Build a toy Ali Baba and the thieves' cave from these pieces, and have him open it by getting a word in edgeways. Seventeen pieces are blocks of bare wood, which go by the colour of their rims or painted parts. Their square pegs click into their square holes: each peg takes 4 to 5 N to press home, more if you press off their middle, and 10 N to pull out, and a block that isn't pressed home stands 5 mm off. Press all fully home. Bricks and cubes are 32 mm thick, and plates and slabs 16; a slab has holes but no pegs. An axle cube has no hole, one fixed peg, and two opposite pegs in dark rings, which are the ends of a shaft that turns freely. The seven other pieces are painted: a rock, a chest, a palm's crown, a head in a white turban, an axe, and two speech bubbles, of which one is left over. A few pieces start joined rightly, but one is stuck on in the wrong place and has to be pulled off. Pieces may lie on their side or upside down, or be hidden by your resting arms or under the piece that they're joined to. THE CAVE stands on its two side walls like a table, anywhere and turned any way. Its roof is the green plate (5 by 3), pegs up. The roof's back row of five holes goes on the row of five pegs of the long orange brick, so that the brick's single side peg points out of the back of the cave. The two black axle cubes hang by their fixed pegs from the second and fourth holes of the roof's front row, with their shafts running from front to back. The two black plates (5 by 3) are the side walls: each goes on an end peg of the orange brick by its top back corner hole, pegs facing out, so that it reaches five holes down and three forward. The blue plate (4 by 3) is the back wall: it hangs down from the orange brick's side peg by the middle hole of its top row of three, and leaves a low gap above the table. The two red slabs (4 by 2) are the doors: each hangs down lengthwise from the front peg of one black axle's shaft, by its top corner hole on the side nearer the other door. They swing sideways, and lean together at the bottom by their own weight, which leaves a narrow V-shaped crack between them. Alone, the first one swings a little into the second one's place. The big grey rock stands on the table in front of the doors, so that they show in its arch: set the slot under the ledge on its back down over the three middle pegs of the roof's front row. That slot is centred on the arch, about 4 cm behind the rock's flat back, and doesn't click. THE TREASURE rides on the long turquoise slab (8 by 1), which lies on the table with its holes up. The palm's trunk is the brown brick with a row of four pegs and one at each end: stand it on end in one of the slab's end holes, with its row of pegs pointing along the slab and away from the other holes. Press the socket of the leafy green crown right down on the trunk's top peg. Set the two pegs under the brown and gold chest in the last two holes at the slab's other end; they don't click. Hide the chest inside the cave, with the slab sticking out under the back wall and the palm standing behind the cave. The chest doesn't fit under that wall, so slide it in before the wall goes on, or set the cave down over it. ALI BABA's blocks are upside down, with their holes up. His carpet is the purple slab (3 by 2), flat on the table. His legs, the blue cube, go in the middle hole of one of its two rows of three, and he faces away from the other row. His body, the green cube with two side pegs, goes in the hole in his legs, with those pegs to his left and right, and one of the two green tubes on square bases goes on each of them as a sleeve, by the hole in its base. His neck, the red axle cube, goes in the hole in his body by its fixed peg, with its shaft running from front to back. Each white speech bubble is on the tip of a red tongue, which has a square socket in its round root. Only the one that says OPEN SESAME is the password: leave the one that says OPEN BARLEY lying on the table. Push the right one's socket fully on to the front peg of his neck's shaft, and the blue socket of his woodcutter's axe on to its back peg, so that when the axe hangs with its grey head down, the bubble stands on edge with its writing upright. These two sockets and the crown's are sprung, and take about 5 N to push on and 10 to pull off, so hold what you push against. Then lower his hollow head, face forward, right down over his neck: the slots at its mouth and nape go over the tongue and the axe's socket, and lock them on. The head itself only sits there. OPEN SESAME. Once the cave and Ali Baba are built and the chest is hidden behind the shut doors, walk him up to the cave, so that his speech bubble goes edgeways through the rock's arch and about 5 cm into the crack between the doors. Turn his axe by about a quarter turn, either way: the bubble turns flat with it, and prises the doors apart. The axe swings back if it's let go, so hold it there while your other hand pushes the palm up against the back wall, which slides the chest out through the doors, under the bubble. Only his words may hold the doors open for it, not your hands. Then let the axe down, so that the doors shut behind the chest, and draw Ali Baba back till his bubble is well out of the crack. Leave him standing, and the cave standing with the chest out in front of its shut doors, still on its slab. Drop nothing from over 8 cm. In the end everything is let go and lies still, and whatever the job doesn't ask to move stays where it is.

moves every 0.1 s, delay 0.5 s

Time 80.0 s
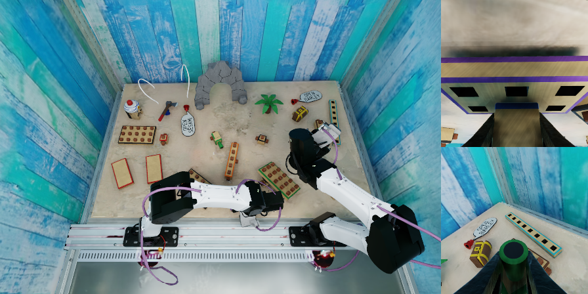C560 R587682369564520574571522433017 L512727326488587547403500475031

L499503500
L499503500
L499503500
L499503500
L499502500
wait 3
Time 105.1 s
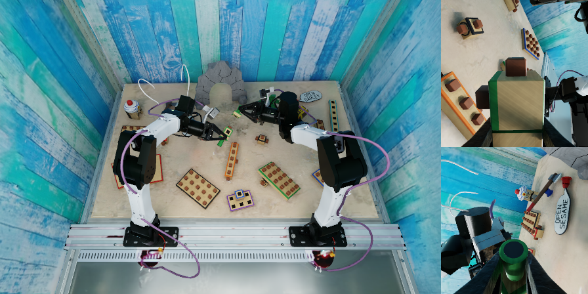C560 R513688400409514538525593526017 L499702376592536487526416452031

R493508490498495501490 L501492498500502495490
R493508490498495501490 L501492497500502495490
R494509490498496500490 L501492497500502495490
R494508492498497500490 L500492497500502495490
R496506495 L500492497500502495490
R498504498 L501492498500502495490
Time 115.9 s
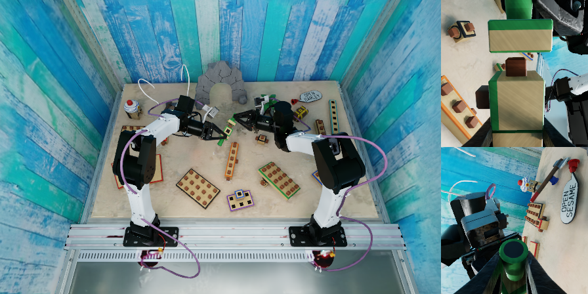C560 R508692393407512536521595524017 L499700375594532486521415452031

R498502495
R498503495
R498505494
R499507494
R499508493
R500509493
R500509494
R501510494
R501510493
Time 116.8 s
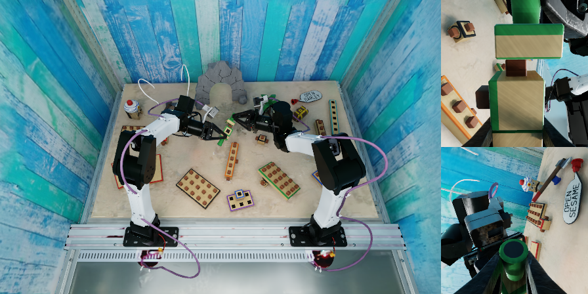C560 R506691392407511536521594525017 L499700375594532486521415452031

R501510493
R501510493
R501510493
R501510493
R500509494
R499507495
R499505496
R498505495
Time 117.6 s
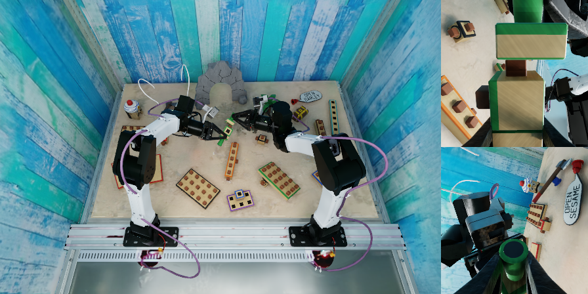C560 R506690392408511537522594525017 L499700375594532486521415452031

R498505495
R498505495
R498505495
R498505496
R498505496
R498505496
R498505496
R498505496
R498505496
R498504496
R498504496
R498504496 L501499501
R498504496 L501499502
R499505498498499499490 L501499502
R500506500497499499490 L501499502
R501507499497499498490 L501499502
R502507498496499498490 L501499502
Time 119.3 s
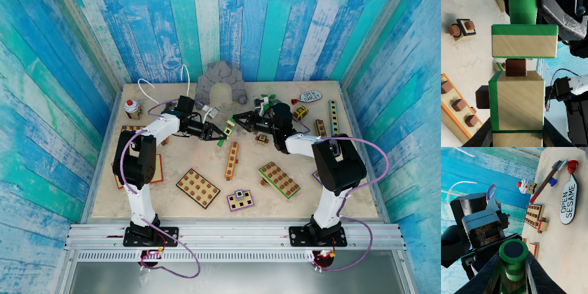C560 R507692392408512538523594524017 L499700375594532485521415452031

R503506498497498500490 L501499502
R503505497499498501490 L501499502
R503504496499497502490 L501499502
R502502496500497503490 L501499502
R500501497499497501490 L501499502
R498500498498498500490 L501499502
R496500499497498498490 L501499502
R495501500496499496490 L501499502
R494502501495499496490 L500499502
R493503502496499496490 L501499502
R494504502499498498490 L501499502
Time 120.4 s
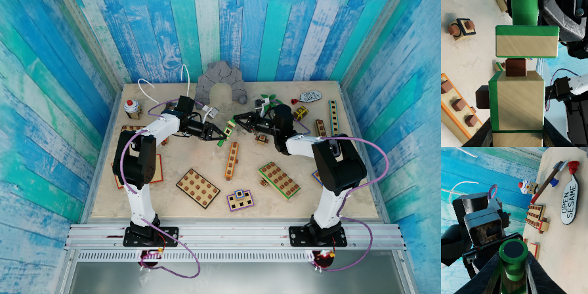C560 R508692391408511539521595525017 L499700375594532485521415453031

R495504501501498500490 L501499502
R496504500503497502490
R497505500504496503490
R498506498503497503490
R500508497500497501490
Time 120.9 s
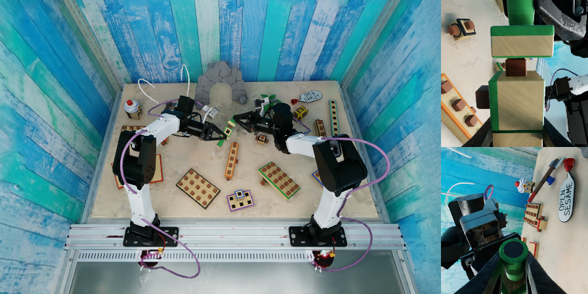C560 R507692392409514539523595520017 L499700375594532485521415452031

R500508496498498499490
R500507495496498497490
R499507494495498497490
R497506494495499496490
R496506494496498498490
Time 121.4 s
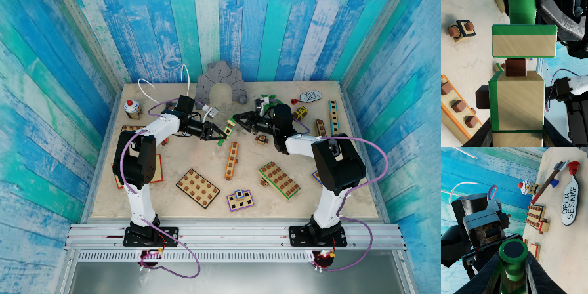C560 R507691392408510539521594525017 L499700375594532485521415452031

R494507495498497499490
R494507495499497499490
R494506495499497499490
R494507495499497499490
R494506495499497499490
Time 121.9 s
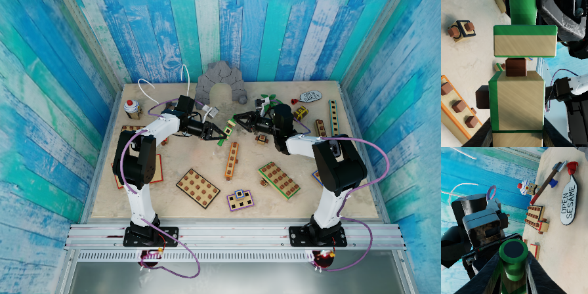C560 R508692392409512540522595523017 L499700375594532486521415452031

R494507495499497499490
R494507494498497499490
R494507494498497499490
R494507494498497499490
R494507494498497499490
R496503497500498500490
R498500501501499500490
R501497503502501500490 L500500500
R503494505503502501490
R503496506503502500490 L500499500501501499490
R502498506502502500490
R502500506 L500499499
R501502505
R502504505 L500499498
R503505504500501499490 L500499498500501498490
R503506503 L500499497
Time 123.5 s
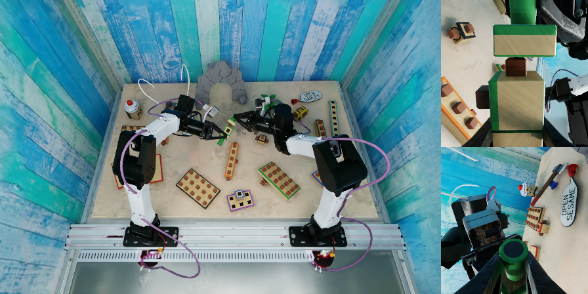C560 R508691392409511541522595524017 L499699376594532486521415451031

R504508503499501499490 L500499497
R504509503 L500498497
R503511504498502498490 L500497497
R503512504498502498490 L500497497501501498490
R503513505497502498490 L500496497501501497490
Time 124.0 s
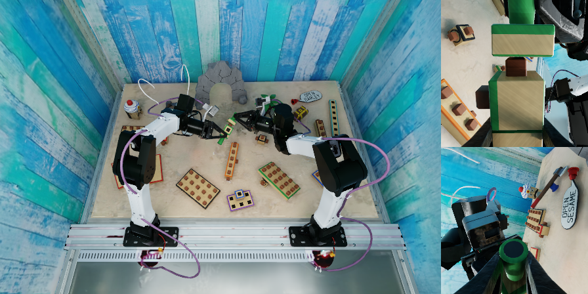C560 R508690393409510541522594525017 L499699376594531486521416451031

R503514504497502498490 L500496497501501497490
R504514503497501498490 L500496496500501497490
R503514503497501498490 L500496496
R503514502497501498490 L500496496
R503514502497501498490 L500496496500502497490
R503514502497501498490 L500496496500502497490
R503513502497500498490 L500496496
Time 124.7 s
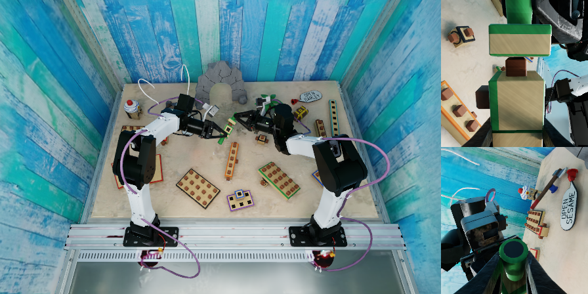C560 R508690393410510542522594525017 L500698376594531486521416450031

R503513502497500498490 L500496496
R502513502497500498490 L500497496
R502513502497500498490 L500496496
R502513502497500498490 L500497496
R502513502497500498490 L499498496
R502513502497500498490 L499498496
R504509505499501499490 L499498496
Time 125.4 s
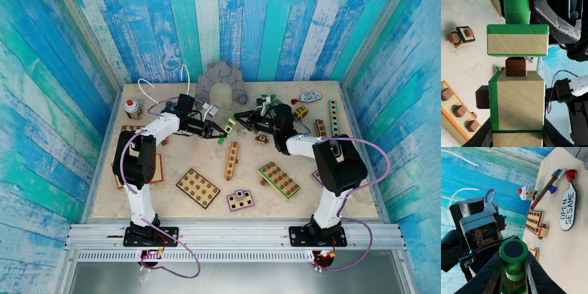C560 R508691393410510543523594525017 L500698376594531486520416450031

R506506507500503499490 L499498497
R507501510501504500490 L499498497
R508497512502504500490 L499499497
R508496512503504500490 L499500498
R508497511502504500490 L499501498
R509498511502503500490 L499502498
R509500511502503499490 L498502498
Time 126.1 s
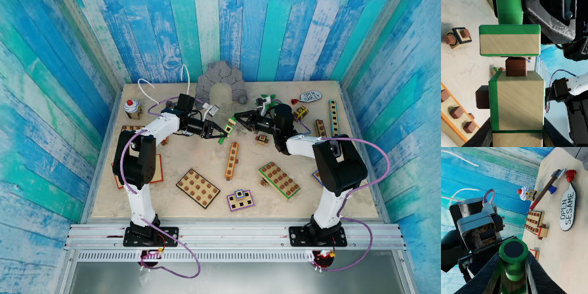C560 R508691393410510543523594525017 L500698376594529485518416449031

R509500511501503499490 L498502498499499501490
R508499510 L498503499
R508498510502502499490 L498503499
R507496510 L498503498
R506495509502501499490 L498504498
R507496509 L498504498
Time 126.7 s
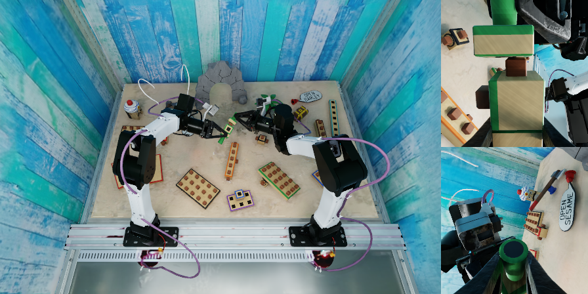C560 R508691393410510543523594524017 L500697376595528485517416449031

R507497509502500498490 L497504499
R507497508 L497504498498499502490
R507498508 L497504499498499502490
R506496508 L497504499498499502490
R505495508502499498490 L497505499498499502490
R505495508 L497504499498499502490
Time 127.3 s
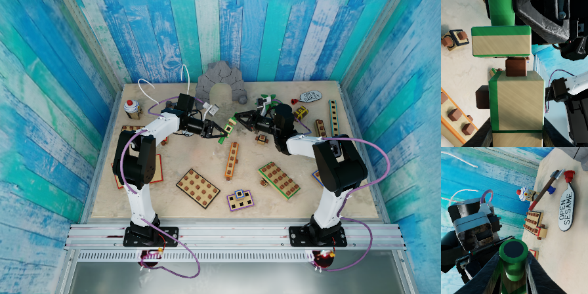C560 R509691393410511543523594524017 L500697376595528485517416448031

R505494508 L497504499498499502490
R506494508 L497504498498499502490
R506494508 L497504498498499502490
R506495508 L497504499498499502490
R506494508 L497504499498499502490
